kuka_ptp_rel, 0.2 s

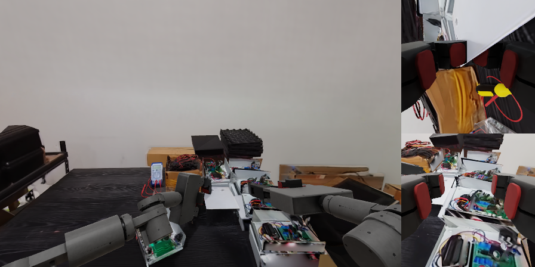R joints 141 -97 60 108 -5 -94 -158, 776 -258 203, 90 16 -41, 18 -98 0, 106. L joints -142 -109 147 -43 8 34 40, 927 -36 66, 80 -40 -46, -41 21 -89, 2. Torso joints 396. Base. Camera 116 1 607, 96 1 -28, 2 -100 3

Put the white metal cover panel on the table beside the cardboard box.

L: PTP_REL {A1 0.40, A2 3.66, A3 0.95, A4 -10.37, A5 -3.31, A6 6.72, A7 1.81}
L: GRIP(0.0)
